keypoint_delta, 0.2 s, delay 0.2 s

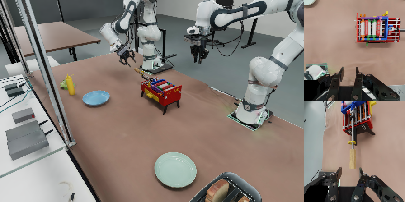R -160 605 1475, 57 82 3, -71 51 -49, 50. L 295 467 1180, 0 100 0, -59 0 80, 32. Camera 806, 0 55 84, 100 0 0

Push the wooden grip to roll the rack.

R502507488501498493510494496 L500500500503500496498500503
